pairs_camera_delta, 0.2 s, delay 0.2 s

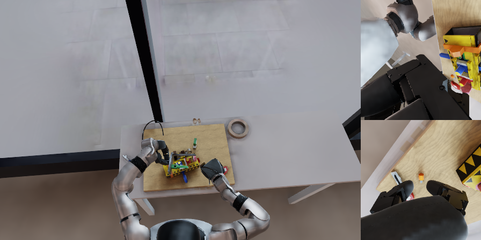R 148 247 1128, 20 31 93, -73 -58 35, 22, tips -11 61 126, -11 91 124, -47 34 57. L -63 187 1050, 55 82 14, 23 -31 92, 15, tips 23 67 119, 27 89 124, 51 33 44. Camera 1173, -2 -49 -87

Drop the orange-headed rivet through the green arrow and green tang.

R: position x=+1 y=+6 z=+16 rotation rx=+0.5 ry=+0.2 rz=-0.6 grip=+6 thumb thumb_x=+0 thumb_y=+0 thumb_z=+0 index index_x=+0 index_y=-1 index_z=+0 | L: grip=-15 thumb thumb_x=+0 thumb_y=+0 thumb_z=+0 index index_x=+0 index_y=+0 index_z=+0
